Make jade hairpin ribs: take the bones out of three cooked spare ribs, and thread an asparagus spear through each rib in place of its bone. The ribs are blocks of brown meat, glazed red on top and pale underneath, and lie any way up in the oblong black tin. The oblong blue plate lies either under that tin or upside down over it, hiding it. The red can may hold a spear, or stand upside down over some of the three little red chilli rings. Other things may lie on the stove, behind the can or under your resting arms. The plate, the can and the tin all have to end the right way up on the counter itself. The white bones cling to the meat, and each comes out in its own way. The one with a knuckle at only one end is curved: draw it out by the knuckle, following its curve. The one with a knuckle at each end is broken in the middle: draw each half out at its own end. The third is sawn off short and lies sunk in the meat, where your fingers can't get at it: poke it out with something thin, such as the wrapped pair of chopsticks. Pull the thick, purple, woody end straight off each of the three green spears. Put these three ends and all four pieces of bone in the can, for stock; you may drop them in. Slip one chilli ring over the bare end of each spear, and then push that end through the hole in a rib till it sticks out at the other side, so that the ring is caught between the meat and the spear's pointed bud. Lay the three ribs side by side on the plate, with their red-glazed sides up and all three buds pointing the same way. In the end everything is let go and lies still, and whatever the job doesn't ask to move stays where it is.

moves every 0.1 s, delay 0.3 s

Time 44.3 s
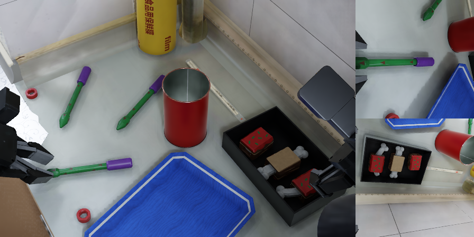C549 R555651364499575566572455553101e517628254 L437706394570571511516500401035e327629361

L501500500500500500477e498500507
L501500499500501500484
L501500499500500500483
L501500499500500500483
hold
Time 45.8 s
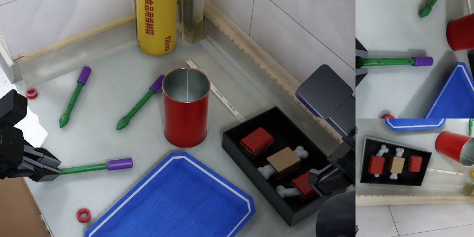C549 R554652365498577564571456555101e518628257 L439706394570571511515500401017e328632365

R448499537484484504460 L554470523500519482490
R446499539484483504460 L559472529501520480490
R447500538484483504466 L559472529500519480490
R451502535485485503480 L554474527500518482490
R454503533486486503489 L550475523500517483490
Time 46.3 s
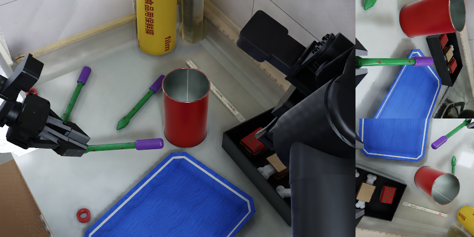C549 R531653381477589540557480579067e522625279 L457691398583555489490495401017e333640379

R471508520492492501500 L536482517499511488490
R488512508498498500500e501487509 L524489512500506492490
R499509501e504489498 L511494504500503496490
R504502499 L504498502
hold
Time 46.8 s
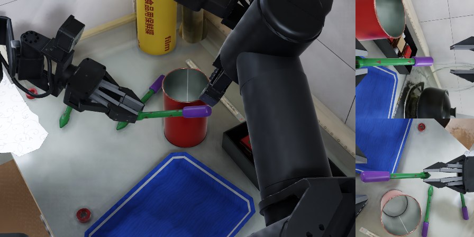C549 R510655396465593514539501592041e521619305 L480680407588531464463499407017e350655398

hold
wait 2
R498509500
R496517500499500499500
R492525501
R489528503e498504501
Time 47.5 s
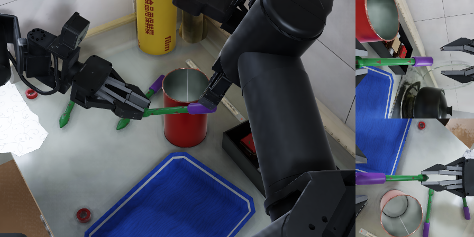C549 R511657396466593514540500592041e521617304 L482680408588529462461499408017e353656400

R491522502e500500500
R497512500
R500503500500500499460
R500501500500500499460
R499500500501500500472
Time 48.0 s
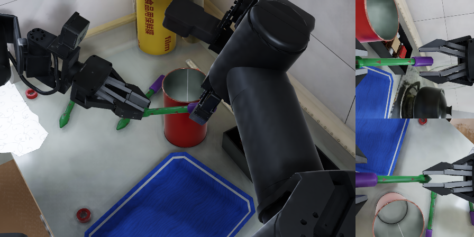C549 R507667397466593513540501592041e521619305 L482680408588529462461499408017e353656400

R499500500501500500482
R500500500500500500482
R500500500500500500482
R500500500
hold
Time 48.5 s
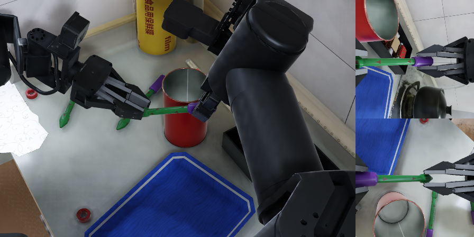C549 R507668397467593514540501592019e521619305 L482679408588529462461499408017e353656400

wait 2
R503498499
R506496498
R513492495
R518489493
R515491495
R509494497
R500492507502500499490e502489503
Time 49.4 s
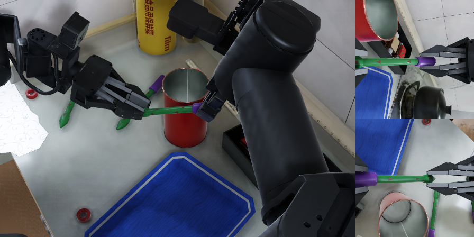C549 R510666396467593513539501592019e521618304 L482679408588528462461499408017e353656400

R494488517505499497490e501487508
R483490537511497491490
R474494551516496489490
R471512549515495490490
R476529542512497491490
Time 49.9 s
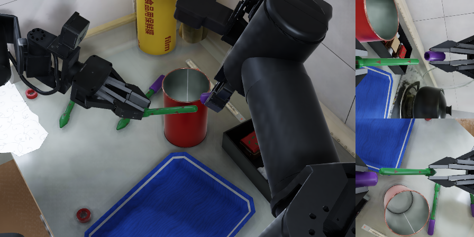C549 R512662400471594519539493592019e522614305 L482679408588529462461499408017e353656400

R483531526507498495490
R487521515504498498490
R497510506
R497505501
hold
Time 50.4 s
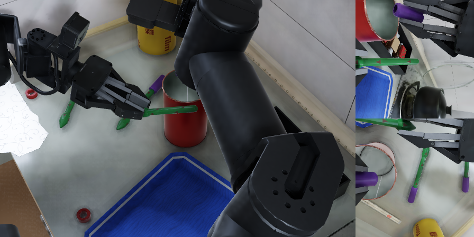C549 R502668420484592537531469590019e516618314 L482679408588529462461499408017e353656400

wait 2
R499500500500500500518
R499500500500500500518
R499500500500500500516
R499500500500500500505
hold
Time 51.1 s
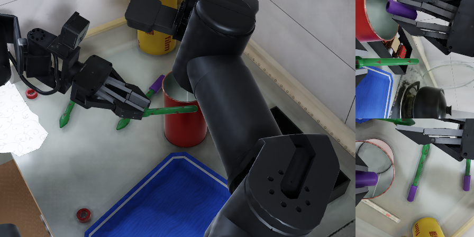C549 R502671422485591539531467589026e516620315 L482679408588529462461499408017e353656400

hold
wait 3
R507499494499501498500
R515498488498502495500
R532494473495504490500
R544490463493505486500
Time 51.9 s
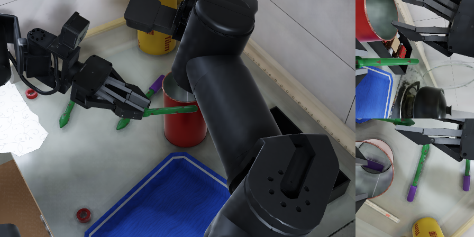C549 R502671421486591538531467589036e516619314 L482679408588529462461499408017e353656400

R542493454494507488506
R534497449494508491506
R518507441494509497505
R505512438496510501500
R496519434496509503500
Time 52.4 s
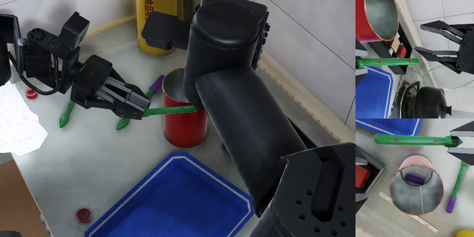C549 R518669404505595530534470589039e522615303 L482679408588529462461499408017e353656400

R492522432495508504500
R492523432493506502500e500512452
R493523432492504500500e497509454
R493525432490501499500
R495525431489499497500
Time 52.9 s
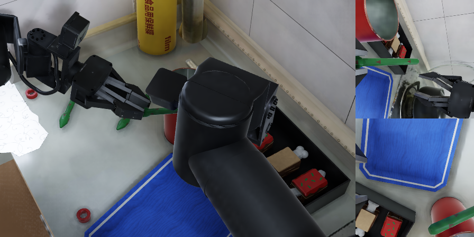C549 R519676372508598521549478585042e526616280 L482679408588529462461499408017e353656400

R496525431489499497500
R496524431489499497500
R497521438489499497500
R497519443490499498500
R498513461493499498500
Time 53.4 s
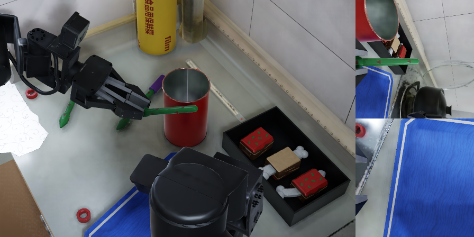C549 R515688338512599504549490587042e523617259 L482679408588529462461499408017e353656400

R498508474495500499500
R500503489e496502491
R501501495e497502494
hold
hold
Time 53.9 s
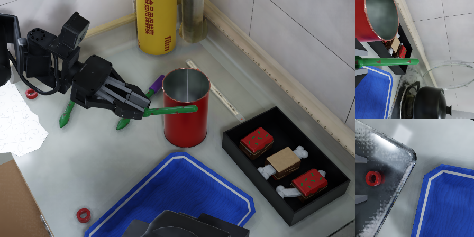C549 R513695318515598492547500588042e519615248 L482679408588529462461499408017e353656400

hold
R504508499
R507516499
R507525498
R506530498
R503523497
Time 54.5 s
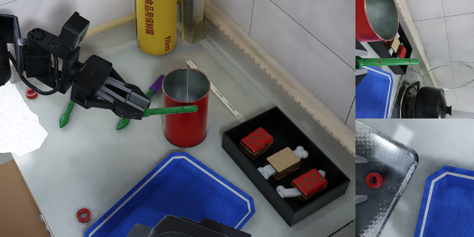C549 R514698317515598492547500588042e518616247 L482679408588529462461499408017e353656400

R501513497
R500505500500500500460
R500502500500500500460
R500501500500500500470
R500500500500500500477
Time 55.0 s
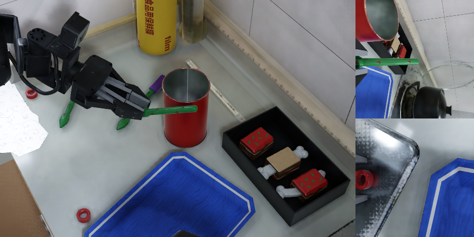C549 R517707316516598491548500588036e518619247 L482679408588529462461499408017e353656400

R500500500500500500477
R500500500500500500477
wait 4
R500494500 L503500493499502498490
R500487500 L505501486499503496490
R500471511503503505490 L512503469497506492490
R500459522506506509490 L518505455495509488490
R502449536510509512490 L522507446494511485490
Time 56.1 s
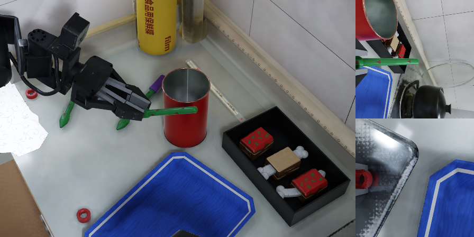C549 R516706316515598491548501588024e518618247 L482680407588527461459500409017e354657399

R500448542511511516490 L523507443494511484490
R503446546512512516490 L521506448495510486490
R503447546513512516490 L519505455495508488490
R502447545512512517490e504506514 L514503470497506492490
R501448544512512517490e504510518 L509502480498504495490
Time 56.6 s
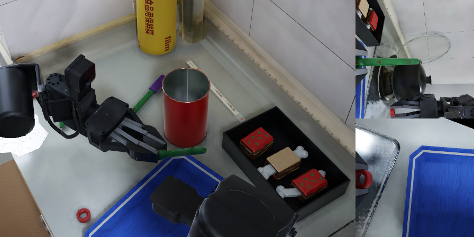C549 R514686329490600502560504580024e519614248 L490682383584503445445504416017e363665391

R498454542511512517490 L504500492499501497490
R498459539510511515490 L502500496e501499507
R497481525506506508490 Le499498511
R496501513502502502490
R496507504
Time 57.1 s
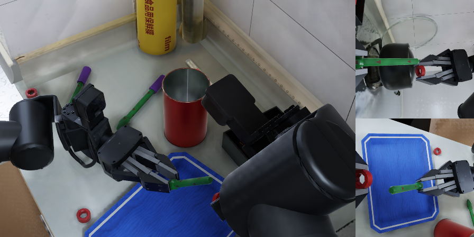C549 R513663348466591525573509568024e522615254 L494683372579492439440507420017e372669386

R498502501
hold
hold
hold
hold
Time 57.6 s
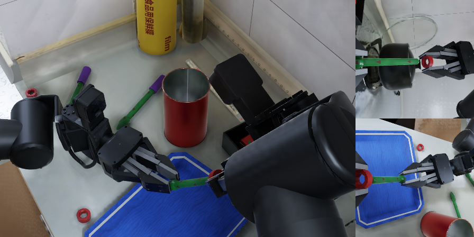C549 R512659355461587531576511565024e522618259 L495683372579492439440507420017e372669389

R500502501
R499504502
R499505502
R498505502
R498505502
R498505502500499501490
R498505502
R497505502
R496505502
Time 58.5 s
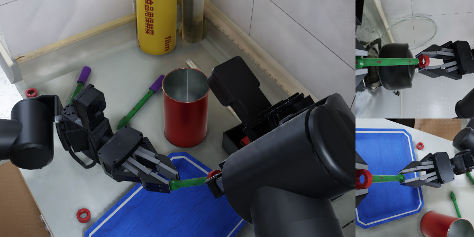C549 R511661356461587531575510565024e522619259 L495683372579492439440507420017e372669389

R497506502
R497505502
R497505502
R497505502
R497505502
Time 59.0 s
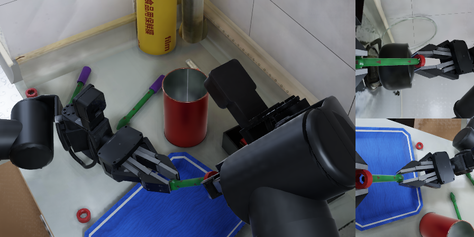C549 R510663357460586531575511565024e522620260 L495683372579492439440507420017e372669389

R497505502
R497505502
R497505502
R498504502
R499503501
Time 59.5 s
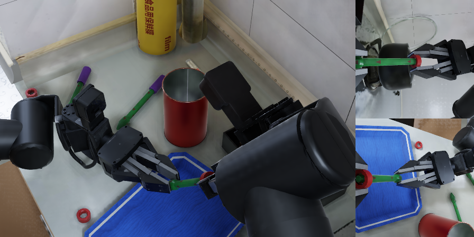C549 R509665359460586531575511565024e522621261 L495683372579492439440507420017e372669389

hold
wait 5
R497504502
R494508504
R493510504
R494509504
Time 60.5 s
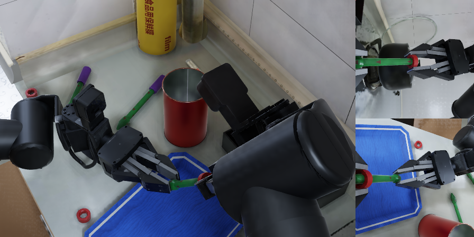C549 R508667359460586531575511565024e522622262 L495683372579492439440506420017e372669389

R496505503500500500514
R498502501500500500514
R500500500500500500512
hold
hold
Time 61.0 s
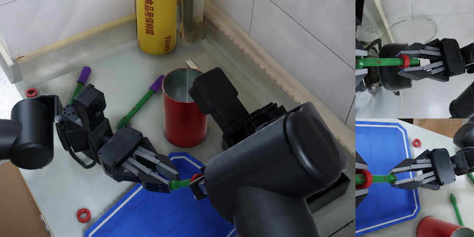C549 R506670361460586531575511565029e521624264 L495683372579492440440506420017e372669389

hold
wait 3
R504494497
R507489494
R514479490
R517472487 Le499499506
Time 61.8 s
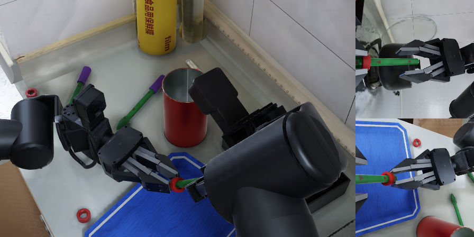C549 R506670361460586531575511565036e521624263 L495683372579492440440506420017e372669389

R516476489 Le499498507
R510484492
R505487487503498503500 L501503502503501504490
R504486481504496506500 L502505505505501508490
R509492483506504507517 L503506510510501514490
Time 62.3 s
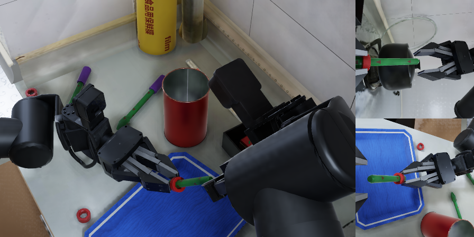C549 R512661356460586531575511565036e522619258 L495683372579492439440507420017e371668391

R513497489507511508517 L504509514514501520490
R516505499507520507512 L504508517516501522490
R519510508506526505500 L505507516516501522490
R517512509505526504500 L506507516516501521490
R517511510506526504500e485526492 L506507515516502521490
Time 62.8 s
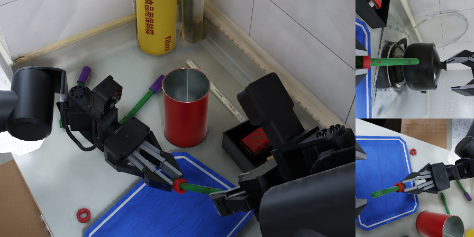C549 R514657350454579540576512563050e518618248 L496688375577516439437503422017e369665399

R516512510506527505500e483532495 L506508513515502519490
R513513512506527506500 L507509512513502516490
R514514514504526504500 L505514507508501511490
R514516516503526504500 L503517505505501505490
R512518520501525503500 L500517501
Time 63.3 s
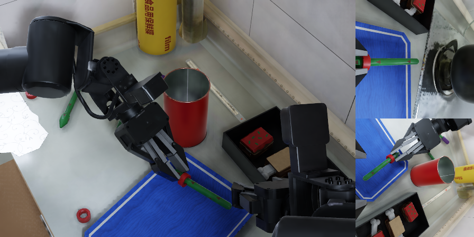C549 R526663356478569569598514517053e510629244 L498695383559564450435500424017e382661414

R511520522499524503500 L500513500
R508520526498523502500 L500507501
R507521526497522501500 L500503500
R504524531495522501500e482525546
R505527534493523501500e485518548
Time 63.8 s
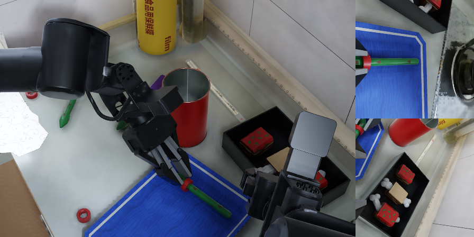C549 R534672365511568572594516471053e502648256 L499702385553571453434500425017e387661417

R504530538491523501500
R502531541490523501500
R501529540490522501500
R501527537491520501500e494493548
R500518527494514501500e504490529
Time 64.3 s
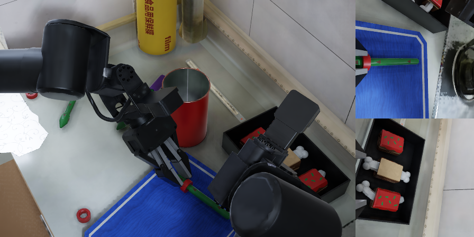C549 R540686380539576551572509431053e493660281 L499702385553571453434500425017e387661417

R501512516495508500500
R502504507498503500500 L500501500500500500514
R500500503 L500501500500500500513
L500500500500500500511
hold
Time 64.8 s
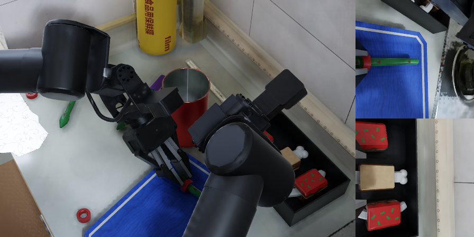C549 R541697393549582529551500414053e489659301 L499702385553571454434500425017e387661416

hold
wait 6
R504505502 L496494503
R507509504 L491489507
R512516507 L487476509495499502500
R515521510e518487503 L485465508490499503500
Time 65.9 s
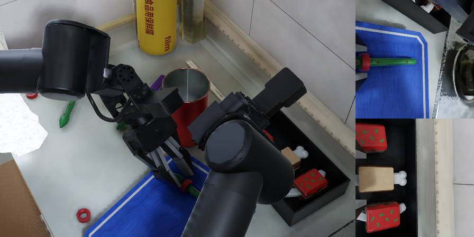C549 R541697394549582530551500414053e490659301 L499702385553571454434500425028e387660417

R514521509e519486502 L492454504484499504500
R514519505 L496452498479498506500
R507512504 L502461498484498503500
R503506502 L503474500490499501500
R500501503500499499460e506496499 L501488500495500501500
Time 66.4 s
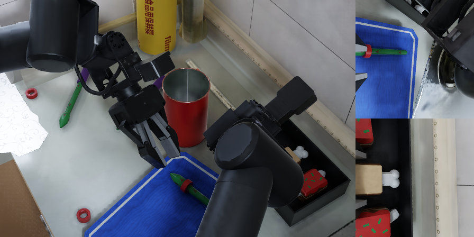C549 R547704397548582530551501414053e495655302 L493689387549567444435485426028e385659419

R499500501500499499460e506497498 L501496501
R501500499499500499460
R500501499500500500460
R500501500500500500460
R500501500500500500460
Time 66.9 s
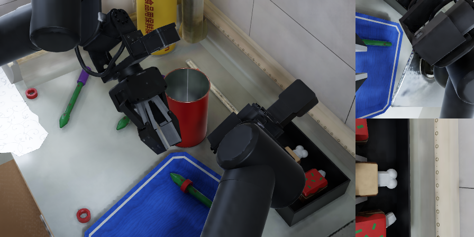C549 R549708398549582530552500415042e497653303 L493678386547558434437470429028e390659419

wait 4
R499492500
R499484500
R499470499501500499490
R499461498501499498490
R489466489505496492490e507505471
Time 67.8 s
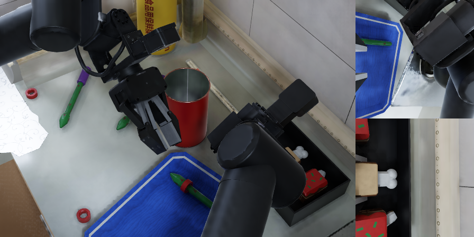C549 R548706398549582529552500415042e498653302 L493678386547558434437470429028e390659419

R479474479507493487490e503513451
R464489465507489482490 L504498498498502503500
R457494462510487479490 L508496495495503506500
R452498458510486480490 L518492489490507511500
R450498458510486480490 L525489484486511516500
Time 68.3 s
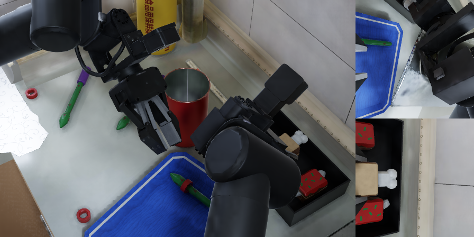C549 R543691392558572538557497418042e499655289 L493678386546558433437469429028e392659419

R451497459510487480490e478496431 L530487484486512517505
R449500458509487481490e477490437 L530488484486511517505
R453501460508488484490 L521496484492506510500
R459502463507489485490 L512504485498502503500
R472501475505492489490 L503506490
